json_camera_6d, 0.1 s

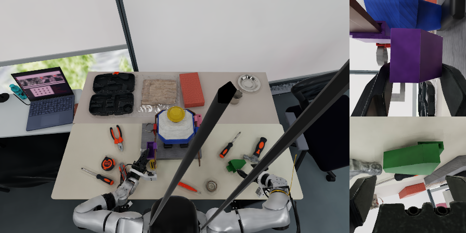R 328 239 924, -42 -18 89, -90 19 -39, 82. L -121 165 911, 44 -78 45, -1 50 87, 42. Camera 981, 0 -49 -87
{"right": {"position": [0.328, 0.239, 0.924], "rotation": [0.101, 0.964, 0.246, -0.902, 0.193, -0.386], "gripper": 0.082}, "left": {"position": [-0.121, 0.165, 0.911], "rotation": [0.896, 0.387, -0.215, -0.006, 0.497, 0.868], "gripper": 0.042}}

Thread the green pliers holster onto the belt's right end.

{"right": {"position": [0.328, 0.239, 0.924], "rotation": [0.101, 0.964, 0.246, -0.902, 0.193, -0.386], "gripper": 0.082}, "left": {"position": [-0.122, 0.154, 0.914], "rotation": [0.896, 0.388, -0.214, -0.005, 0.492, 0.871], "gripper": 0.000}}
